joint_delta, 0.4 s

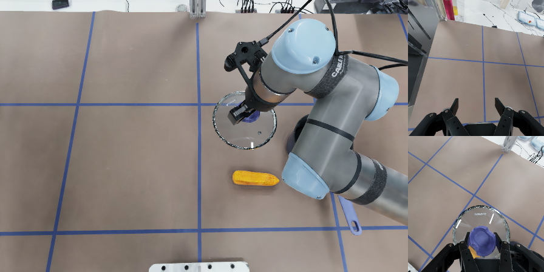R joints 38 -53 106 -95 110 31, 479 -126 185, 14 9 -99, 56 -83 0, 62. L joints -106 -72 -97 -111 -144 1, 388 897 263, 30 -12 -95, 1 -99 13, 88. Camera 183 5 786, 36 -3 -93, -2 -100 3

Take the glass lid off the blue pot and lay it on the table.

R447636305571460538459
